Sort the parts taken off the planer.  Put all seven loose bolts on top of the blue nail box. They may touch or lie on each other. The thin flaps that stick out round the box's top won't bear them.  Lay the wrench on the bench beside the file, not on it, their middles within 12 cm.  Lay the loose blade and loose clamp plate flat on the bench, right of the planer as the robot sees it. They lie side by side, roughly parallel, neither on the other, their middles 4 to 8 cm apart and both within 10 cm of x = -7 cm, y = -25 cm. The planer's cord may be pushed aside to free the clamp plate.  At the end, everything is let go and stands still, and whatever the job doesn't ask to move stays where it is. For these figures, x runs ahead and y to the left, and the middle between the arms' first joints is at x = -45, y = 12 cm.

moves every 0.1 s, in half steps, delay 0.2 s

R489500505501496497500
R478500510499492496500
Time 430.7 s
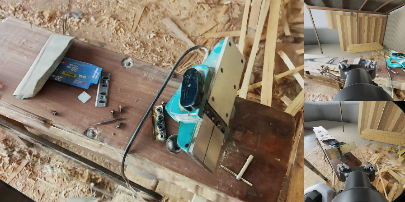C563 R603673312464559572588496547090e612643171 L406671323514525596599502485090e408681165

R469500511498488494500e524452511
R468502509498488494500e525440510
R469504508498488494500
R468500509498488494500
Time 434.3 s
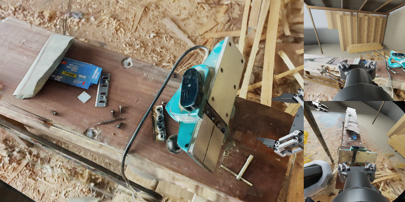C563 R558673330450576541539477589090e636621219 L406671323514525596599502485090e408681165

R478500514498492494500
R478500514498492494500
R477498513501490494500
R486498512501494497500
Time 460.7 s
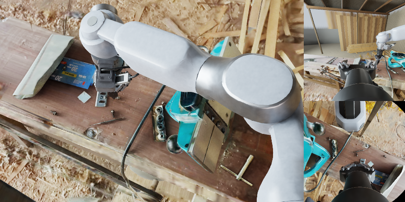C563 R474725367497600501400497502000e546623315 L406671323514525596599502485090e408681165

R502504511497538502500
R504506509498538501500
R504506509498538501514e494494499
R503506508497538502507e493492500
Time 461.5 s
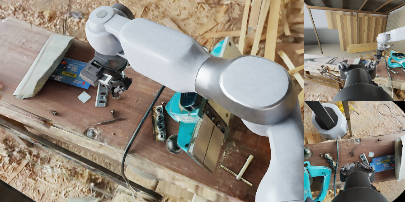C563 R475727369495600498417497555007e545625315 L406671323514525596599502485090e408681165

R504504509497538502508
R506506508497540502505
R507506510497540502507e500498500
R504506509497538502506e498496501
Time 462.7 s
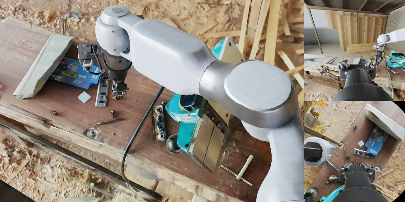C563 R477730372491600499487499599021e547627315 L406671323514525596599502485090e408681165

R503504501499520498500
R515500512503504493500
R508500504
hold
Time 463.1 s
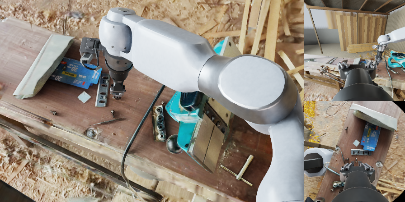C563 R477731372490599499503501600021e545623315 L406671323514525596599502485090e408681165

R502498506
R502498506
R502498506
R502498506
R502498506
R502498506
hold
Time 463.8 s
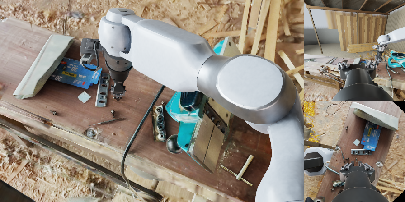C563 R477731372490599499503501600021e545623315 L406671323514525596599502485090e408681165

hold
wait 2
R500510500501504502500
R499520498501510502500
R504522495499508498500
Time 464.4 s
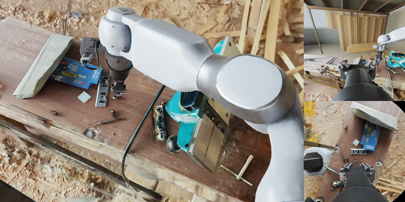C563 R477731373489599500504500600021e544622315 L406671323514525596599502485090e408681165

R504518492501504497500
R501510497500502500480
R505504497499500498480
R501502497499500498489
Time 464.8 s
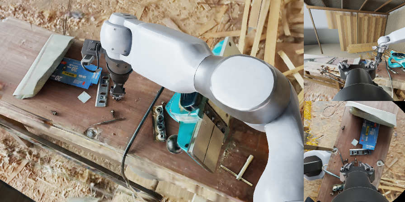C563 R477734372489599500509501600012e543621315 L406671323514525596599502485090e408681165

R503502501500500500490
R503502501500500500490
R502502499500500500490
R496490501
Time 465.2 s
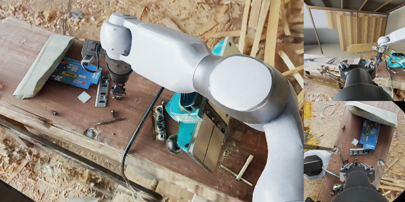C563 R477734372489599500509501600011e543621315 L406671323514525596599502485090e408681165

R492480503
R491472508503500501490
R492472510
R491472504502500503490
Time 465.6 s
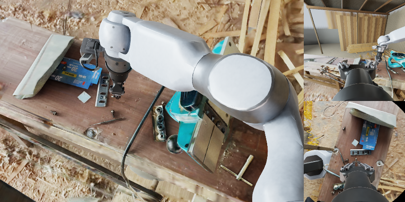C563 R476731373489599501509500600011e542619315 L406671323514525596599502485090e408681165

R491476501
R491476501
R488474501501498502490
R493482504
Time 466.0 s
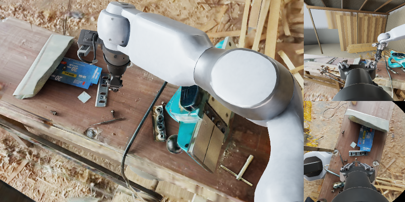C563 R474726374487599501509500600011e542616314 L406671323514525596599502485090e408681165

R499494498e496484498
R498504494e494490499
R502504496
R501502494
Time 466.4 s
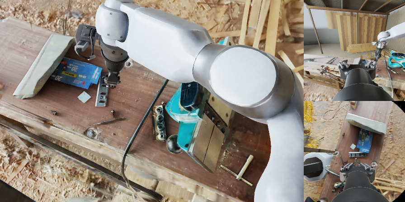C563 R473723375486599502509499600011e542613314 L406671323514525596599502485090e408681165

R501502494
R499504496
R499504496
R499504496
R502504496
R502504496
R499504496
R499504496
R502504496
R496506505506496501490e503504501
R481512529518482505490e504516502
R455520549528466510490e502530503
R429518559537456516490e502542503
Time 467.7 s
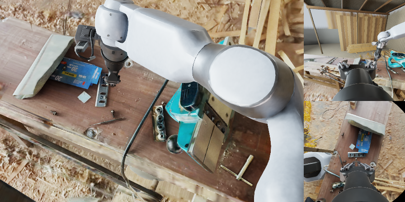C563 R472723380485598509503492600011e542615314 L406671323514525596599502485090e408681165

R409506562543452522490e504548502
R399494550543452525490e507548500
R402488529537456523490e506544501
R416486510528464520490e504536499
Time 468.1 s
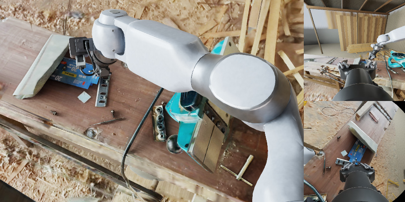C563 R454724393464588530473459587011e543622315 L406671323514525596599502485090e408681165

R448490501514478514490e504522499
R483496499504494507490e503510501
R501498504
hold
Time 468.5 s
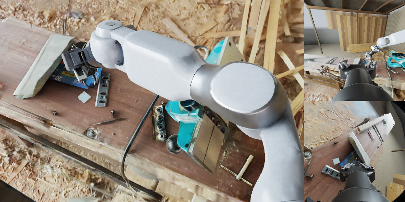C563 R441722394450580533463445575011e543627315 L406671323514525596599502485090e408681165

R498502497
hold
hold
R498502497
R498502497
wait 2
R497508499
R496516501
R496520505
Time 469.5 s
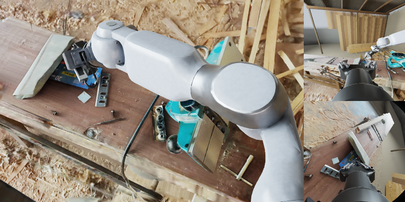C563 R441722394450580534463445575011e543628315 L406671323514525596599502485090e408681165

R502516511
R502514511
R501512509
R501512509
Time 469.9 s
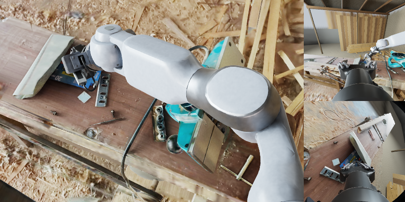C563 R440726394449580533463445575011e541631314 L406671323514525596599502485090e408681165

R503506508502500499514
R507500507502500499508
R509486503500502500506
R512476499
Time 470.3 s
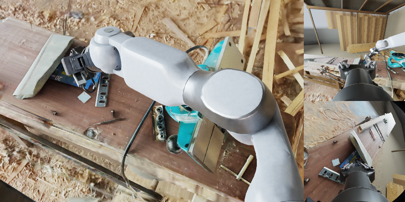C563 R440727395450580533463445575018e541631314 L406671323514525596599502485090e408681165

R508470494
R504474492
R502486496e513500501
R501496497e507508500
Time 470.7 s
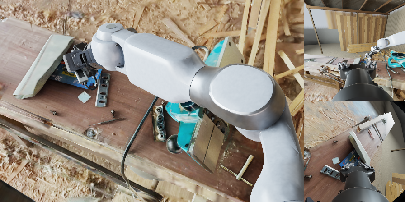C563 R442723395450580534464445575018e543629315 L406671323514525596599502485090e408681165

R499502496
hold
hold
hold
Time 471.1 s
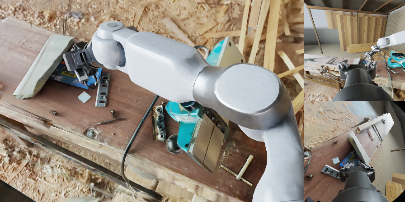C563 R442722394450580534464445575018e545629315 L406671323514525596599502485090e408681165

hold
R498500494499496498500e500498500
R491500479501484497500e498496501
R484498461503470493500e498494501
R486502439502458489500e498490501
R489504421502448484500e498488501
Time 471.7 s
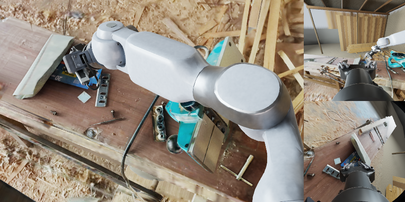C563 R441723390449581528453446570018e545628315 L406671323514525596599502485090e408681165

R508510413502442477500e496486501
R525514411503436472500e496486501
R545516420505432468500e496486501
R566516433505434463500e497486499
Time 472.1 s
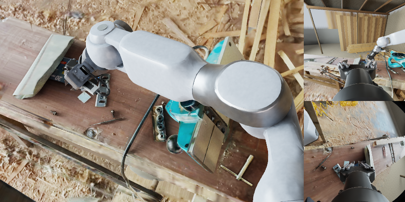C563 R443725372455589508420456541018e544626315 L406671323514525596599502485090e408681165

R581512451508438461500e497484499
R586506470509444463500e498484501
R585502484509450463500e497486499
R577498500508458468500e497490499
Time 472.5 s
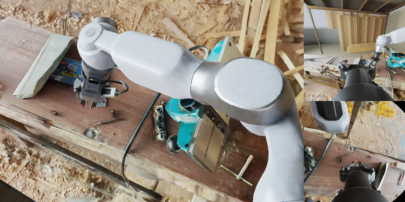C563 R459728360482598497402482497018e544623315 L406671323514525596599502485090e408681165

R555494504506470477500e497492499
R532494505504484485500e497496499
R512498499501492494500e497498499
hold
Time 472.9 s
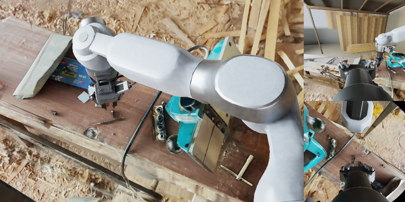C563 R472728361501600500403501474018e544622315 L406671323514525596599502485090e408681165

hold
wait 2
R500512500
R500524500
R500522500
